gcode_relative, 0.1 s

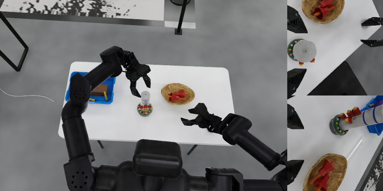R 415 -197 174, 40 50 -77, 78 -62 0, 67. L 498 67 276, -28 -40 -87, -82 57 0, 77. Camera -26 35 1298, 44 3 -90, 9 -100 1

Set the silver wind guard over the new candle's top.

T1 G91 G1 X-1.7 Y-8.5 Z-2.7 A-0.4 B0.2 C-0.3 S72.3
T2 G91 G1 X0.0 Y0.0 Z0.0 A0.0 B0.0 C0.0 S78.2
